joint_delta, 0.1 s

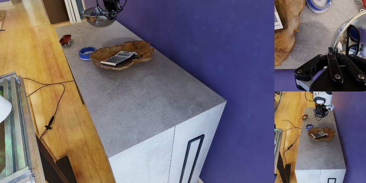R joints 28 30 -4 -106 35 137 -13, 571 331 164, -8 37 -93, -19 91 38, 8. Camera 206 -532 432, 38 67 -64, 84 -53 -6

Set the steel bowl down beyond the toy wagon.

R524541505545493509541492
